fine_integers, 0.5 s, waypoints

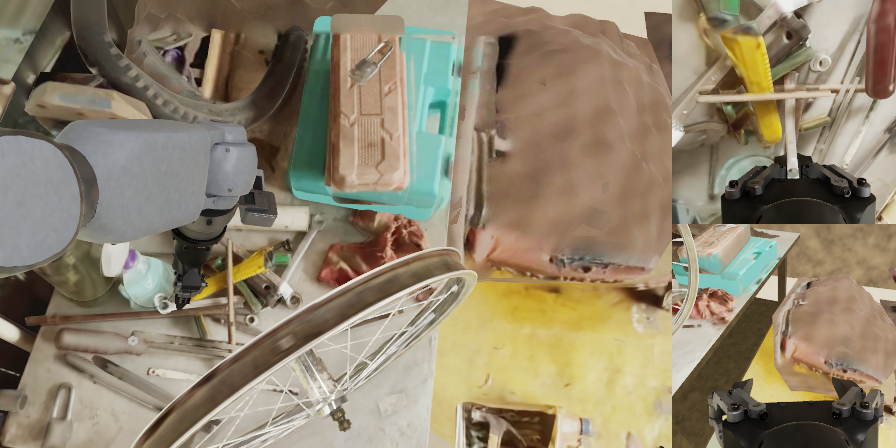R 297 -343 133, 77 19 -61, 26 -97 3, 90. L 446 250 31, -33 28 -90, -92 -30 24, 12. Camera 211 -10 911, 40 5 -91, 12 -99 0
29741,-34340,13257,-27106,-3796,-13490,8980,44601,25008,3110,-24212,18468,6861,1199

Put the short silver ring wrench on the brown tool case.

29741,-34341,13257,-27106,-3796,-13490,8980,43906,25279,3579,-24455,17241,6339,0
